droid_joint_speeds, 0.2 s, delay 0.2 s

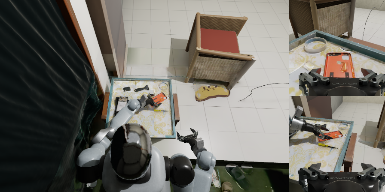R joints -108 81 73 136 13 -34 -47, 295 -315 169, 78 23 -58, 27 -96 -2, 101. L joints 27 -85 12 -62 -11 22 24, 621 -155 18, 48 -70 -53, -83 -56 -1, 100. Camera -92 -42 1332, 49 1 -87, 2 -100 0

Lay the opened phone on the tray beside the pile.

[0.00, 0.00, 0.00, 0.00, 0.00, 0.00, 0.00, 0.00, 0.08, -0.09, -0.18, -0.01, 0.21, 0.02, 0.12, 0.00]
